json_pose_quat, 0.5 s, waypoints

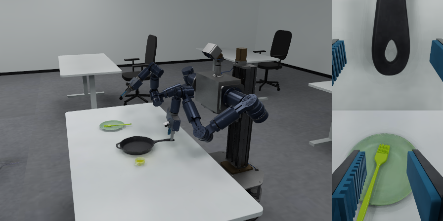R 614 -404 223, 75 3 -66, -7 -99 -11, 27. L 438 69 70, 6 -18 -98, -15 -97 17, 58. Base. Head 0 48. Camera 1107 1625 859, -36 -87 -34, -92 38 0
{"right": {"position": [0.614, -0.404, 0.223], "rotation": [0.039, -0.908, 0.053, -0.413], "gripper": 0.027}, "left": {"position": [0.438, 0.069, 0.070], "rotation": [0.089, 0.993, -0.074, 0.039], "gripper": 0.058}, "base": [0.000, 0.000, 0.000], "head": [0.001, 0.837]}

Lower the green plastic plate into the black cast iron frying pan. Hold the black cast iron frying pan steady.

{"right": {"position": [0.643, -0.395, 0.173], "rotation": [0.154, -0.885, 0.182, -0.401], "gripper": 0.026}, "left": {"rotation": [0.089, 0.993, -0.073, 0.039], "gripper": 0.056}}
